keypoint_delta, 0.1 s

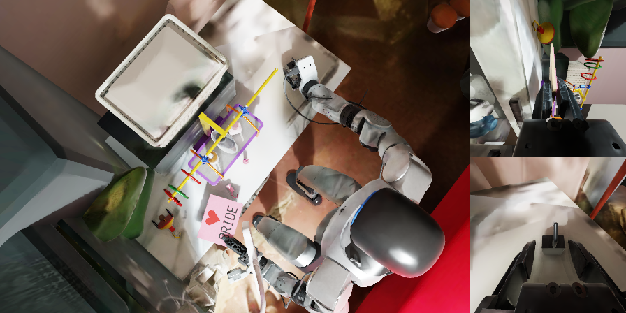R 182 1141 437, -40 50 77, 89 1 46, 50. L -22 1126 -82, -80 0 60, 0 -100 0, 5. Camera 1170, 0 99 14, 100 0 0

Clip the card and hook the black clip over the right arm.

R502500501535501518464500482 L500500500500505500500495500
